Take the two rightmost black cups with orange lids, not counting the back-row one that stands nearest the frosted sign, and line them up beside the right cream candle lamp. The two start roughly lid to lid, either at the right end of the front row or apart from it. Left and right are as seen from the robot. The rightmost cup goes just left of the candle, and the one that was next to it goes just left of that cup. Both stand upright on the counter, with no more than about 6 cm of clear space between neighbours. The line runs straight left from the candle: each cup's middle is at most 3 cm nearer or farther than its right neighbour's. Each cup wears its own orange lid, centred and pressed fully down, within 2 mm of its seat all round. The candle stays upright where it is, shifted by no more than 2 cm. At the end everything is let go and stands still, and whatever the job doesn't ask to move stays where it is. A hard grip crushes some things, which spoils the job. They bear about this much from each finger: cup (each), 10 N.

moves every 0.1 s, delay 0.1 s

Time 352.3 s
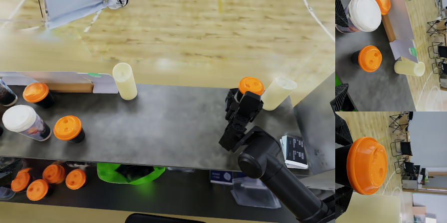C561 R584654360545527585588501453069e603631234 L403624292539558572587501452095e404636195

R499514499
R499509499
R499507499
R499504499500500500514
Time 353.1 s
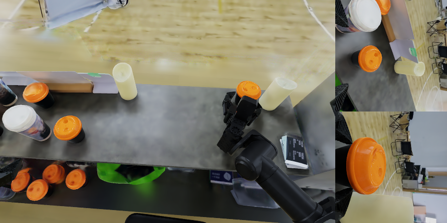C561 R584659359545527585588500453078e602633233 L403624292539558572587501452095e404636195

hold
hold
R495493491
R490487482
R487482476500498501500
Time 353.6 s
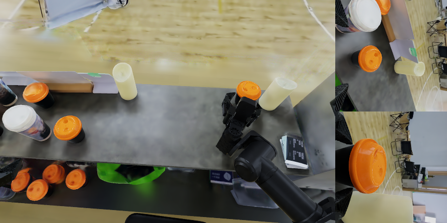C561 R582658357546526585588500452078e603633232 L403624292539558572587501452095e404636195

R487481473
R490473466500494500500e520492476
R491468461500490499500e529484469
R496466457500489499500
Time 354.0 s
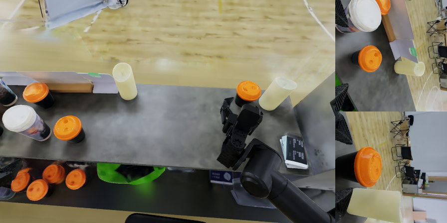C561 R577648345540527588591501459078e610629225 L403624292539558572587501452095e404636195

R496467456500488499500
R496465457500488499500
R495466456499488499500
R496467459500489498500
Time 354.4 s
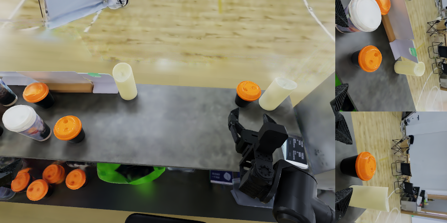C561 R574634328524527593597502475078e624614213 L403624292539558572587501452095e404636195

R496470461500490498500
R498485477499494498500
R501498492499498498500
R501502499
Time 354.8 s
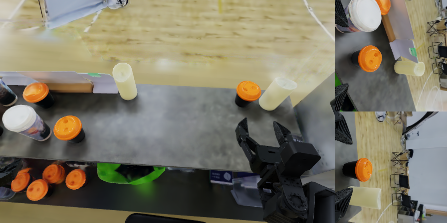C561 R572624316514527595599501486078e634593206 L403624292539558572587501452095e404636195

hold
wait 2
L500502500499501501500e499498498
L499509500498503503500e495494493
L497518501496506506500e491487486
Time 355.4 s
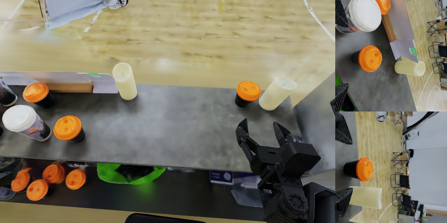C561 R573625316514527595599501486078e634593206 L404625293539558571587502450095e403635194

L496526500494509507500e486480481
L498531500493512508500e483473479
L501533500494513506500e481467478
L505533501495513504500e480462478
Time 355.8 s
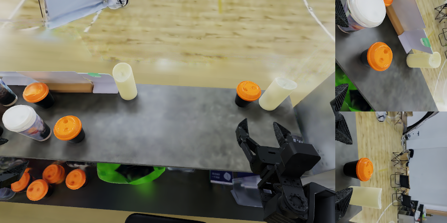C561 R573625316514527595599501486078e634593206 L403634294543566562578507438095e398627187

L507531501497511501500e480459480
L510527501499509497500e481457484
L508522502500506494500e482456488
L505517505501502493500e483458493
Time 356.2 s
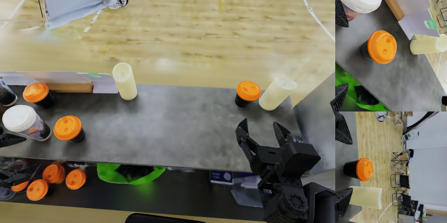C561 R573625316514527595599501486078e634593206 L408644297553565555568507427095e391612180

L501513507502498492500e485461497
L498509507502496492500e488466500
L494508506501495493500e490473502
L493506505500495495500e493480503
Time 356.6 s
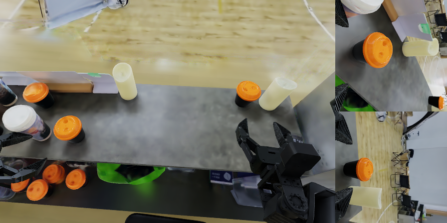C561 R573625316514527595599501486078e634593206 L408646301558555560570503429095e385597178

L495505503499497497500e496488502
L498503500e498494501
hold
hold
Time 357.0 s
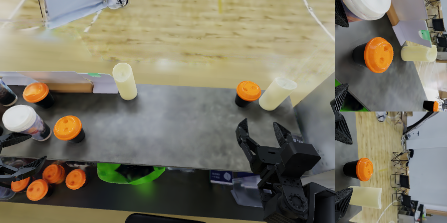C561 R573625316514527595599501486078e634593206 L407647302558553562573500432095e383593179

hold
hold
L503503504500499500495
L507506508500499500495
L512507509500499500495
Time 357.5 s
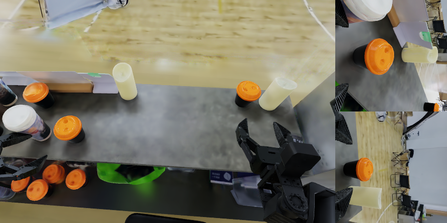C561 R573625316514527595599501486078e634593206 L407648303557553563574500433094e383593180

L511505508500499500495
L511505508500500500495
L511505509501500500495
L512506509501499500495
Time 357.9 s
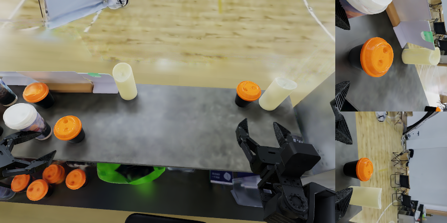C561 R573625316514527595599501486078e634593206 L410651307556553564575500434088e382594182

L511505508500499500495
L511505508500500499495
L511506509500500499495
L510506509
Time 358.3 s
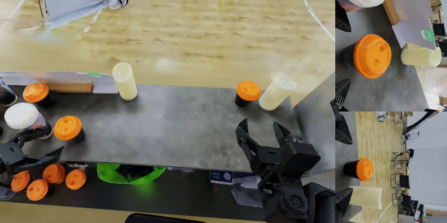C561 R573625316514527595599501486078e634593206 L414653310555553565576500435083e380595186

L509506509
L509507509
L508507509
L508507509
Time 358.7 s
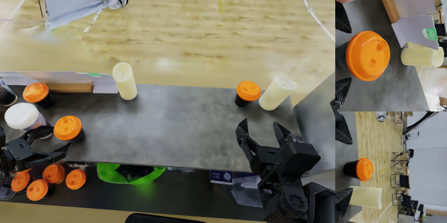C561 R573625316514527595599501486078e634593206 L417656314555553565576500435080e379596190

L509507509
L509507508
L507506507
L506505507
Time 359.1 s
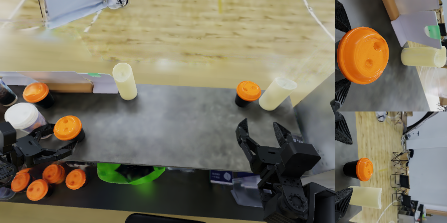C561 R573625316514527595599501486078e634593206 L421659317555553565576500435080e378596194

L505503505
L504502504
L501501502500500500495
L501499501500500500495
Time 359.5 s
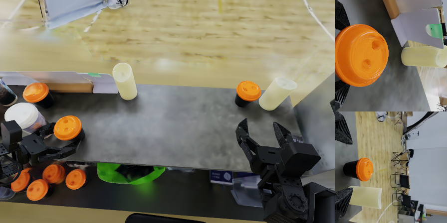C561 R573625316514527595599501486078e634593206 L422661319555553564576500435080e377597196

L500499501501500500495
L500499501501500500495
L500500501500500500495
L500500501500500500495
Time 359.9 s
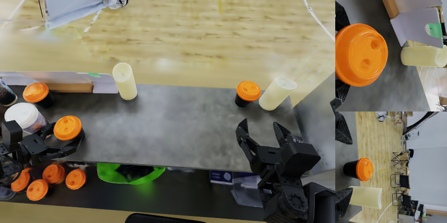C561 R573625316514527595599501486078e634593206 L422661319555553565576500435074e377597196

L500499500500500500495
L500499500500500500495
L500499500500500500495
hold
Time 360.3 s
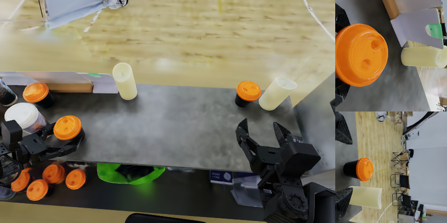C561 R573625316514527595599501486078e634593206 L422661319555553565576500435069e377597196

hold
hold
L499489497
L496478495
L500468496
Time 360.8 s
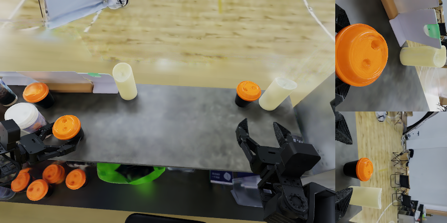C561 R573625316514527595599501486078e634593206 L422658319555553564576500435069e377596195

L505462498
L515457503
L521456506
L525454508
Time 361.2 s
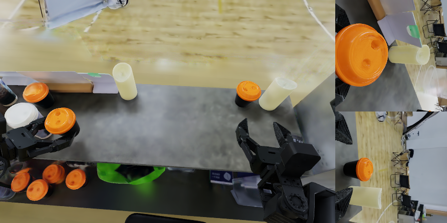C561 R573625316514527595599501486078e634593206 L425643318555553564577499436069e377594194

L525454509
L524453509
L524453509
L522456509
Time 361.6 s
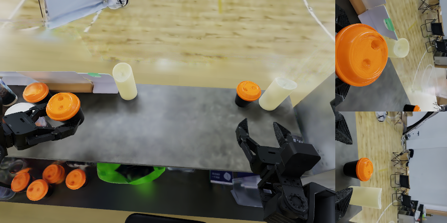C561 R573625316514527595599501486078e634593206 L435626321555553564577498436069e375592201

L521460508
L511476506
L502490504
L498499502
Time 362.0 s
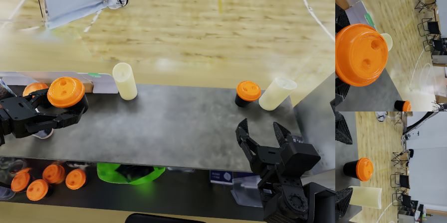C561 R573625316514527595599501486078e634593206 L442614323555553564576500435069e373589209

hold
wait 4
L501499501e500499502
L505499505e499497507
L510498511500502500500e498493514
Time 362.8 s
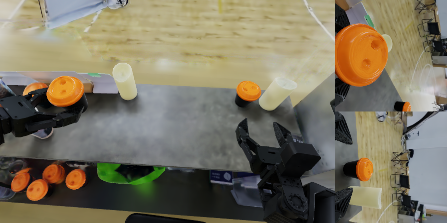C561 R573625316514527595599501486078e634593206 L442613324555553565576500435069e373588210

L516498516e498489522
L521500520500503499500e499486529
L527502523499504499500e500484534
L531505527499503500500e503482542
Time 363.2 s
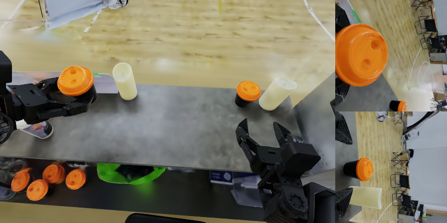C561 R573625316514527595599501486078e634593206 L449611332558551564574501433069e372584220

L538506530499503500500e507481547
L544510531498503499500e512481552
L549513531497503499500e517482554
L553517530497502500500e524483556
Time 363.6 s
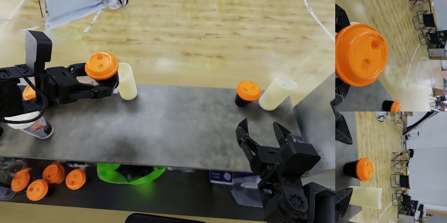C561 R573625316514527595599501486078e634593206 L465612345561551561571499430069e376576239

L557519530e530486557
L561523527498501501500e536489556
L564528523497501501500e542492554
L566530519e547495550
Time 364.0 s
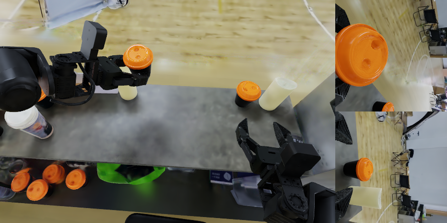C561 R573625316514527595599501486078e634593206 L489618358561552560571498429069e388570262

L567532515e551498546
L566533510498500502500e554501541
L565533506e555504535
L563531502499499501500e555507529
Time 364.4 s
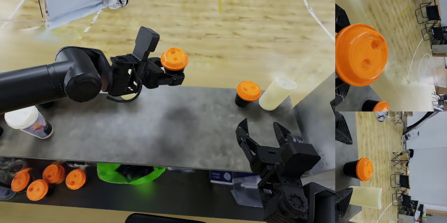C561 R573625316514527595599501486078e634593206 L516629366561553559571498429068e409569280

L560531497e554508523
L556529493500499502500e551509517
L551525492e548509513
L545522489500499500500e542509508
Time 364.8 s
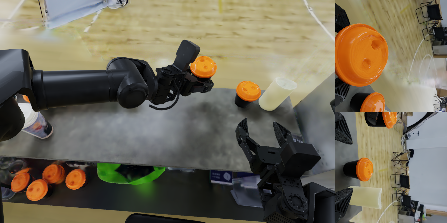C561 R573625316514527595599501486078e634593206 L541638366559553561572499431068e430572290

L537519490e535508505
L529517490500500501500e529508503
L521512492e521506501
L512508495e512504501
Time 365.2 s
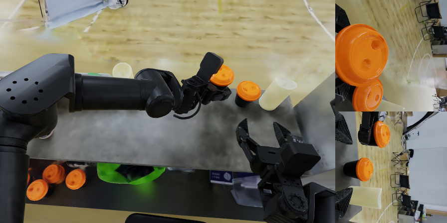C561 R573625316514527595599501486078e634593206 L555644362558553562573500431068e443574292

L504505498e505502500
L500503499
L499503499
L500503499
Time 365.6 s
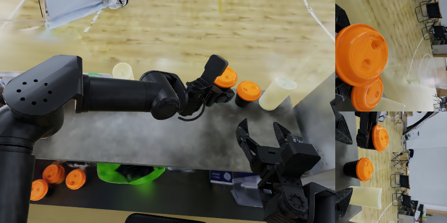C561 R573625316514527595599501486078e634593206 L557645362558553562573500431068e446575292

L500503499
L500503499
L499502499
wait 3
L500507499
L500513499
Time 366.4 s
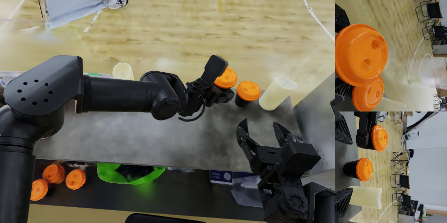C561 R573625316514527595599501486078e634593206 L557646361558553562573500431068e446575292

L499516500
L500514500
L500514500
L501514499e500516500
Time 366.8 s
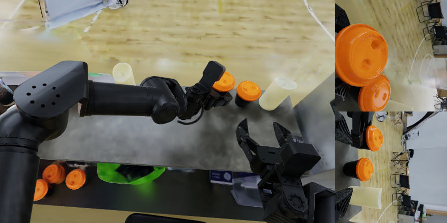C561 R573625316514527595599501486078e634593206 L557651361558553562573500432068e447579292

L500515499e499518499
L499515500
L498514502
L499511501
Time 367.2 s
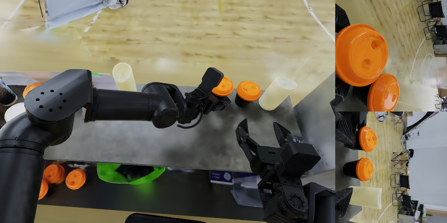C561 R573625316514527595599501486078e634593206 L557657361558553562573500431068e447584292

L501509500
L501506500
L501504500e499509499
L500502500501500500510e498508499
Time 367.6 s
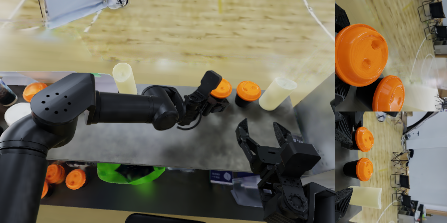C561 R573625316514527595599501486078e634593206 L557661361558553562573500431068e447586292

L499501501500499499510
L499499502500499500509
hold
L500498501
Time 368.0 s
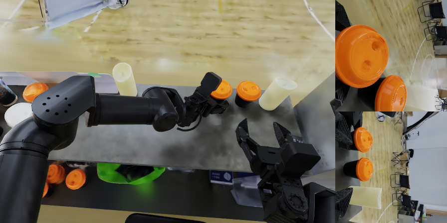C561 R573625316514527595599501486078e634593206 L557662361558553562573500432078e447588292

L501498501
L501498501
hold
L493492493
L486486486
L481480481
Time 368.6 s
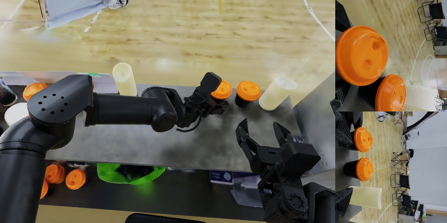C561 R573625316514527595599501486078e634593206 L555660359557553562573501432078e444587292

L480476478
L479468475500498499500
L478461472500496499500
L480456469500496499500
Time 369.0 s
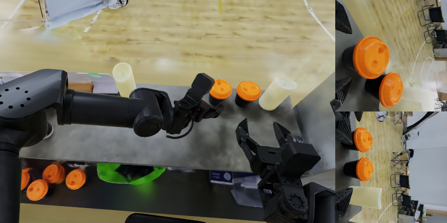C561 R573625316514527595599501486078e634593206 L546649350555553564576501434078e433581291

L479455469501497500500
L481457471501497500500
L482460474500497499500
L490476485
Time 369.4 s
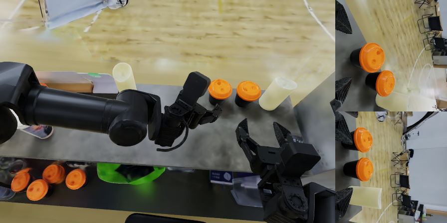C561 R573625316514527595599501486078e634593206 L538633338551553567580501439078e423573288

L497491496
hold
hold
hold
